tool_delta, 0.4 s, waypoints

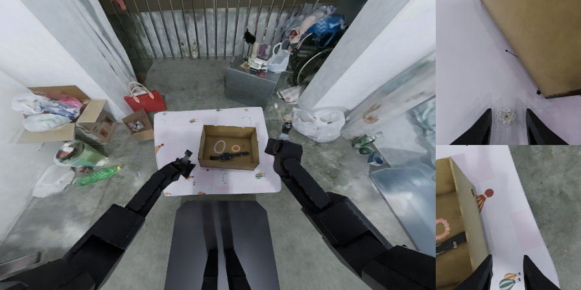R 263 506 274, 16 85 51, 95 1 -32, 29. L -148 659 251, 37 76 54, 82 1 -57, 32. Base. Camera 688, 0 87 50, 100 0 0

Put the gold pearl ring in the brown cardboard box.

R501500500501499500501 L494499502500500500501 B500500500
